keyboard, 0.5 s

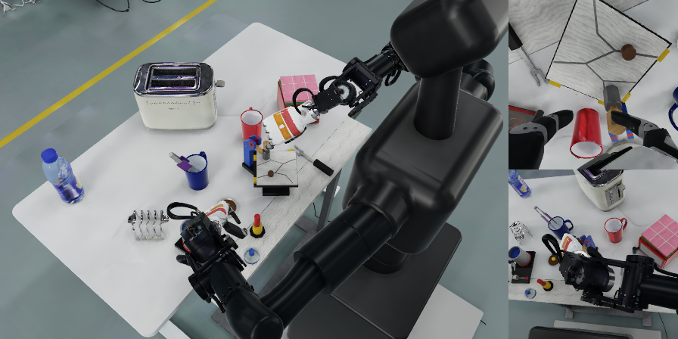R 70 960 793, -12 97 22, -88 0 -47, 37, tips -16 103 204, -18 162 210, -23 117 143, -43 121 142, -62 127 142. L -38 975 538, 65 76 4, -33 24 91, 29, tips 1 121 183, 6 176 185, 14 135 130, 34 139 128, 53 146 128. Camera 1135, 0 81 59, 100 0 0

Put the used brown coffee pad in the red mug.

R> a20 f28 s42 q7 x3 L> a1 r7 w1 k1 q2 l2 z6
